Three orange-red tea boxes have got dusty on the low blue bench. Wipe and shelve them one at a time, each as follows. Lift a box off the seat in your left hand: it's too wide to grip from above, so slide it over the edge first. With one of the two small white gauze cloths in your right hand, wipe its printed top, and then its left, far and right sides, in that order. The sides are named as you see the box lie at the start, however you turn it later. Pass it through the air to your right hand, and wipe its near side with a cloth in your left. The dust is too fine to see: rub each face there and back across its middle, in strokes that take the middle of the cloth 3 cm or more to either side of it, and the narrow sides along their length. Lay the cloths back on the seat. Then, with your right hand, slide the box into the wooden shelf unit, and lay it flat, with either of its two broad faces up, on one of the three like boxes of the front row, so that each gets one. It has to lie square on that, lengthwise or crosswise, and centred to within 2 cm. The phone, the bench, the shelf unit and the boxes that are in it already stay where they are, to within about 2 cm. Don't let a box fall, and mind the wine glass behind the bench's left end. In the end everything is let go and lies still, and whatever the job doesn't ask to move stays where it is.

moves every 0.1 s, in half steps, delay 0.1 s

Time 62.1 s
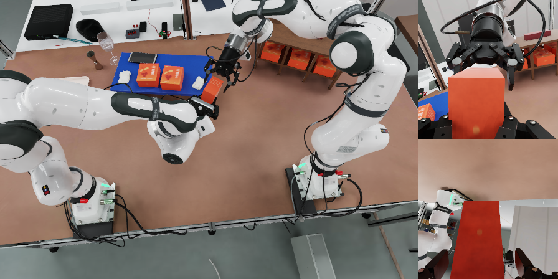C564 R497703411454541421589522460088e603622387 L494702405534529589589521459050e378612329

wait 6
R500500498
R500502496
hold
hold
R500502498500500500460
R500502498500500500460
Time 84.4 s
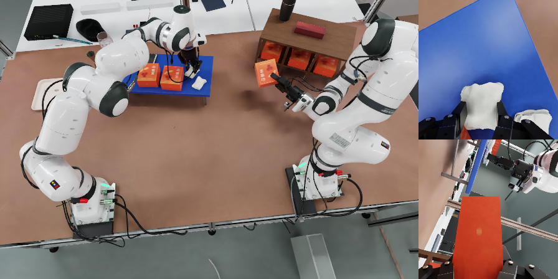C564 R573738460429484568488407465050e640630396 L470744475503600500585497448042e402653376

R655468516457572528490 L516516505506498503534
R642470507463564527490 L516510505506498503534
R633476498466556523490 L516506505506498503527
R607488492477538514490 L515480507506498503516
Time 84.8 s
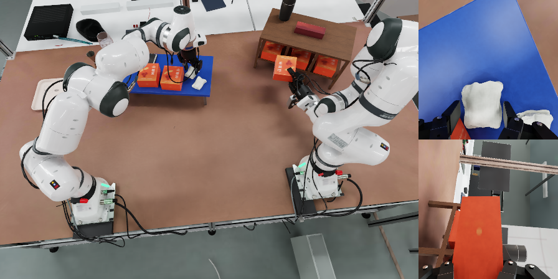C564 R595738466461493592494401490050e637624389 L470745475503600500585497448066e402653376

R587494488485524509490 L516456505506498503500
R561494488491514505490 L508424503506498503500
R547498488493510505490 L502398498
R531496487496508504490 L467390491
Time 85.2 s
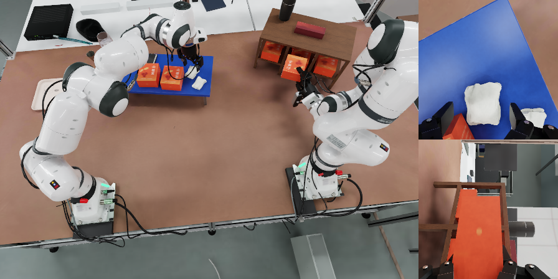C564 R605738467471499596497400498050e634620383 L470738476503600502585498448076e402652376

R521492488498506504490 L435392486
R517492488e500490478 L419418480
R517492488e500490478 L416444474
R515492489 L440476470
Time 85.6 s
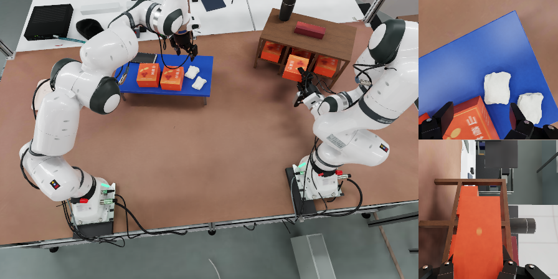C564 R607738466473499596498400498050e635619382 L462722478503600504586500450076e398644373

R509492491 L468496473
R501490494 L490508477
R496490498 L503512484
R496492500 L507512489
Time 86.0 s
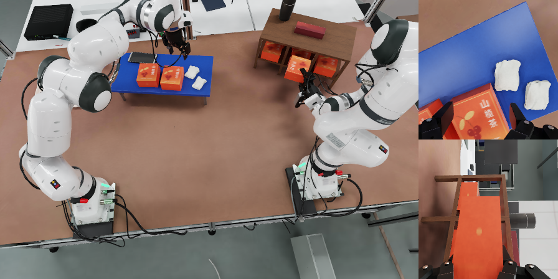C564 R609738465475500597499400499050e636619381 L456719476502600502587499451076e394638370

R500494502 L509508491
L509504491
L505500492
L498496496
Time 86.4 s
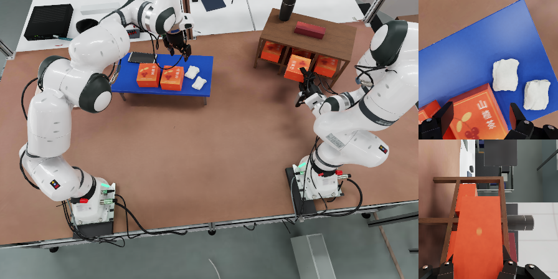C564 R608737465474499596498400499050e634618379 L457720475502600503586499449076e394638370

R500504500 L496496500
R500504502 L494498501
hold
hold
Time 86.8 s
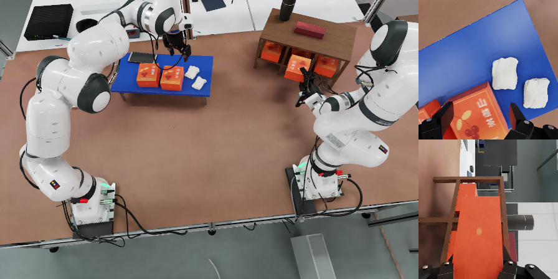C564 R608737465474499596498400499050e634618379 L456720474502600503586500449076e394637369

hold
L504502500
hold
hold
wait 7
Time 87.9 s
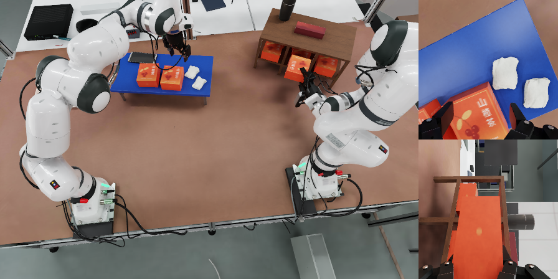C564 R608737465474500597499400499050e634618379 L456720474502600503586500449076e394637369

hold
hold
hold
hold
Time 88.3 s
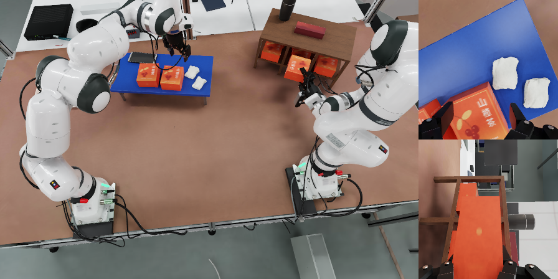C564 R608737465474500597499400499050e635618380 L456720474502600503586500449076e394637369

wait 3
R502500504
R503500510
R505500514
R504500516500498498490
R506502517
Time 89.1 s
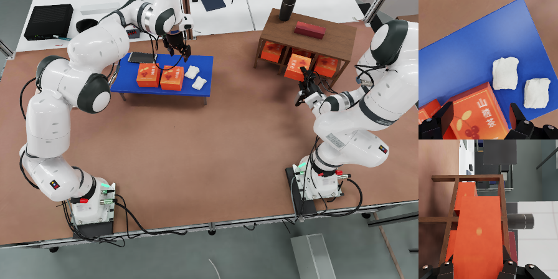C564 R609737467474499597499400498050e635618380 L456720474502600503586500449076e394637369

R506504517
R506506517
R508508517
R508508519
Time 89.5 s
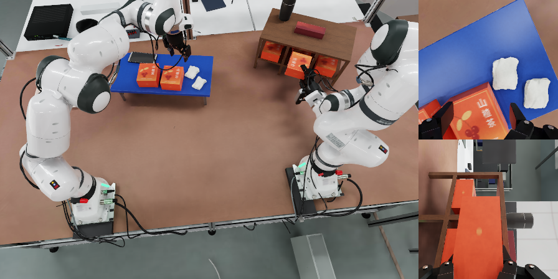C564 R610736469474498597498400498050e635619380 L456720474502600503586500449076e394637369

R508508519
R508508519
R508508517
R508508517e516504501
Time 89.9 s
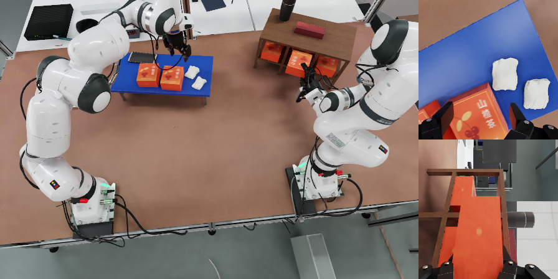C564 R611736472475498597498400497050e636619381 L457720474502600503586500448076e394637369

R508508517e518504500
R510506517
R510506517
R508506517
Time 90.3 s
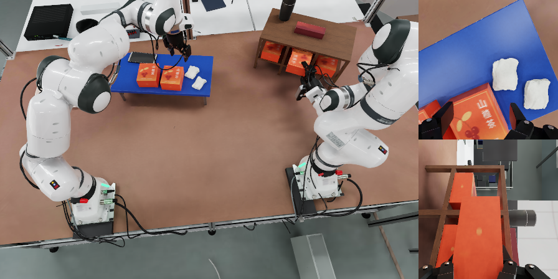C564 R612736475475498597498400498050e637620382 L457720474502600503586500449076e394637369

R506506517
R506506517498494500490
R506506517498494502490
R506506517498494502490
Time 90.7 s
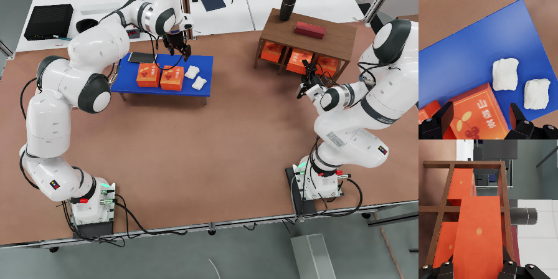C564 R613736478475498597498400497050e638620382 L457720474502600503586500449076e394637369

R509506515496494502490
R507506511496496502490
R509506511496496502490
R509504513496496502490
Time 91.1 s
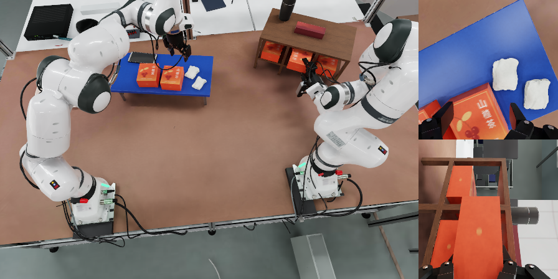C564 R614737480475498597497400497050e639621383 L457720474502600503586500449076e394637369

R509506515496496502490
R510506517496494502490
R510506517496494504490
R510506517496494504490
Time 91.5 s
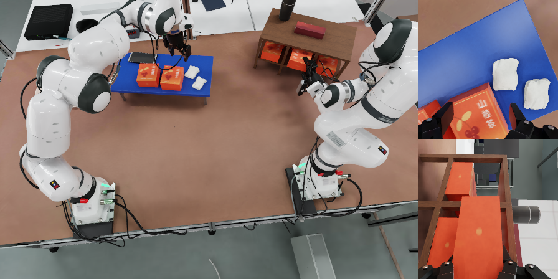C564 R615737483475498597497400497050e640622384 L457720474502600503586500449076e394637369

R510506517498496504490
R511506515498496504490e520508502
R511508515496496504490
R511510515496494502490
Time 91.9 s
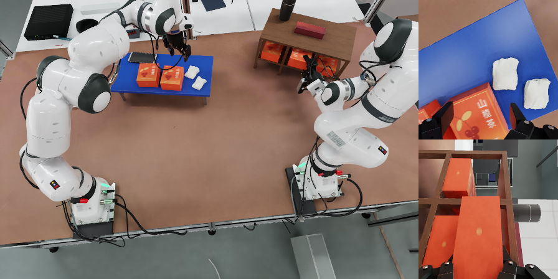C564 R616736486475498597497400497050e641622384 L457720474502600503586500449076e394637369

R511508515496494502490
R507506509496494502490
R504506504496494502490
R502506500496494502490
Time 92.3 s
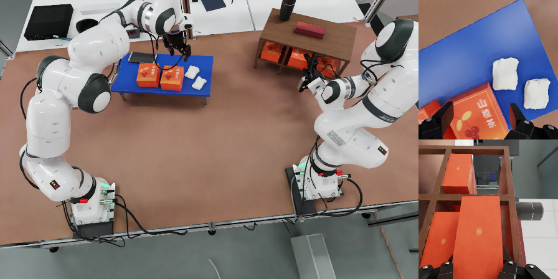C564 R617737488475498597497400498050e642623385 L457720474502600503586500449076e394637369

R500504498498494502490
R500504496498494502490
R502504496498496502490
R504504498
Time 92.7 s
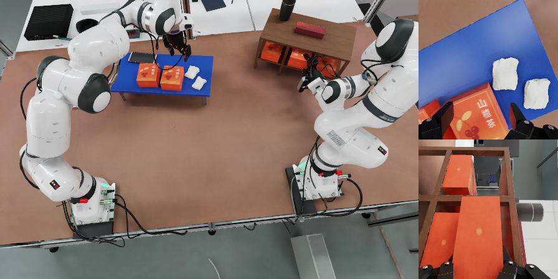C564 R617737488474498597497400498050e643623385 L457720474502600503586500449076e394637369

R504502498
hold
hold
hold
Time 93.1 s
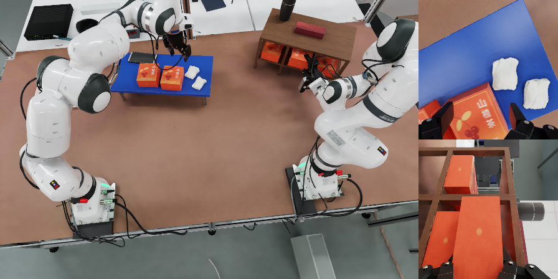C564 R618738488474499596498400498050e643623385 L457720474502600503586500449076e394637369

hold
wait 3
R500500500500500500539 L494498499498494500469
R500502502500500500539 L490498497498488500469
R502504504500500500539 L476498494498472502470
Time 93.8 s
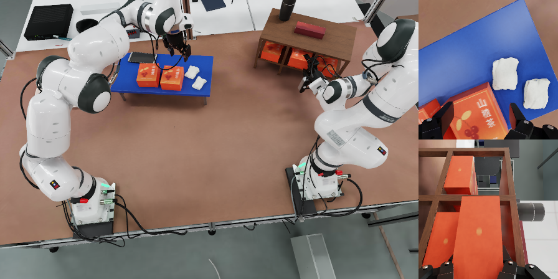C564 R617738488473499596498400499052e643623385 L456720474502600503587499450068e394637369

R502506504500500500534 L465496489498460502485
R502508504498500500521 L455496484496450502500
R500510502498500500509 L450496475496444502500
R498510498 L452494471496450502500
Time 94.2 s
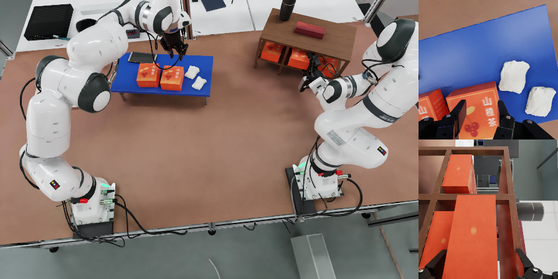C564 R618737488473499596498400498089e643624385 L452720475501600502595500469045e393637369

R499508494 L457494466496458502500
R488504475 L471494467496474500500
R480498454 L481496470498484500500
R469496421 L488498473498492500500
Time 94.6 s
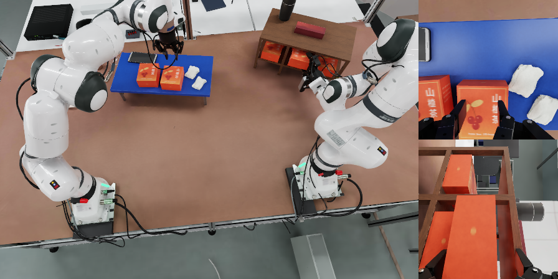C564 R617737488473499596498400498088e643623385 L447719474500600500599500489045e392635368

R462490394 L492498475
R464486390497498490500 L494500477
R470484395492494481500 L494498477
R481486428483486462500 L494498479
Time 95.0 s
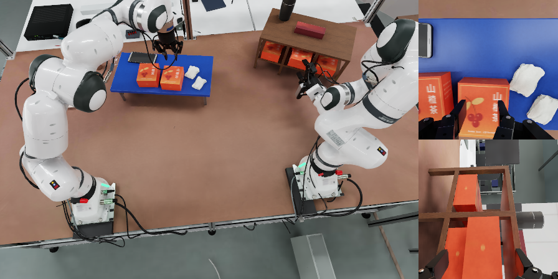C564 R610740477471502596500400502088e640621382 L446719473500600500600500492045e391634367

R488488455473476447500 L493500485
R492488479466468435460 L495504491
R493484493462464432460 L498506500
R490480503462462432460 L500506504
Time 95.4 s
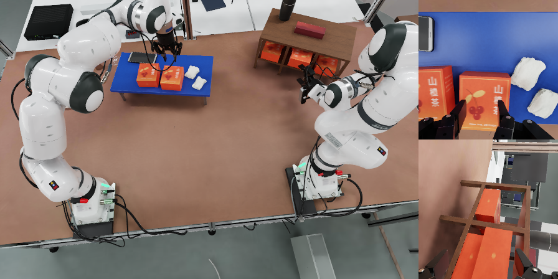C564 R608743470462524589476404516081e628614372 L446718470500600499600500492045e391632365

R487482507462462432460 L503504506
R487486507469470445471 L503502506
R487492507476476456481 L503500506
R490496503486486475492 L504500504
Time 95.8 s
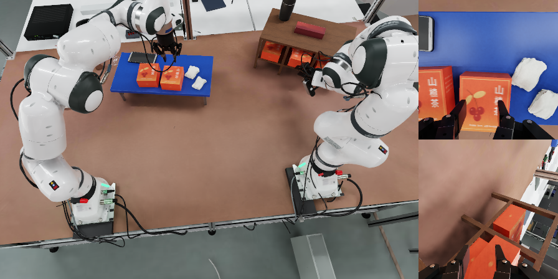C564 R608742472460554573443422526034e613611361 L445719470501600499600499492045e391632365

R492500499493492487500 L504500504
R496500496496496496500 L502500504
R494500495 L502500504
R494500495 L502500504
